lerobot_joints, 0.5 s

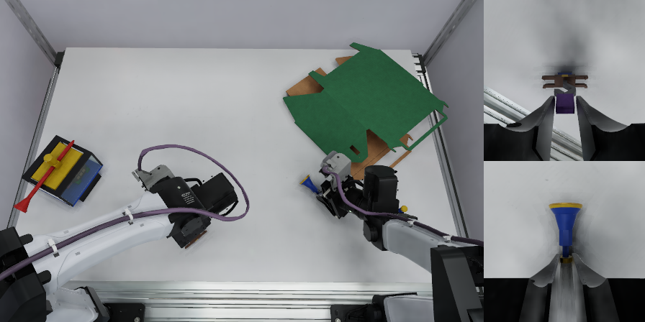R joints 5 85 22 18 -30 -27, 293 -212 21, 56 55 -62, 70 -71 0, 14. L joints -53 92 64 -63 -23 -93, 186 109 80, 28 24 -93, 65 -76 -1, 20. Camera 1 -7 860, 42 0 -91, 1 -100 0
{"right_j1.pos": 4.8, "right_j2.pos": 85.4, "right_j3.pos": 22.1, "right_j4.pos": 18.1, "right_j5.pos": -30.4, "right_j6.pos": -27.4, "right_grip.pos": 16, "left_j1.pos": -52.9, "left_j2.pos": 91.7, "left_j3.pos": 63.6, "left_j4.pos": -63.2, "left_j5.pos": -22.6, "left_j6.pos": -93.3, "left_grip.pos": 22}

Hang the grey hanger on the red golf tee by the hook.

{"right_j1.pos": 4.8, "right_j2.pos": 85.4, "right_j3.pos": 22.1, "right_j4.pos": 18.1, "right_j5.pos": -30.4, "right_j6.pos": -27.4, "right_grip.pos": 0, "left_j1.pos": -53.7, "left_j2.pos": 89.7, "left_j3.pos": 71.5, "left_j4.pos": -70.2, "left_j5.pos": -22.1, "left_j6.pos": -85.0, "left_grip.pos": 0}
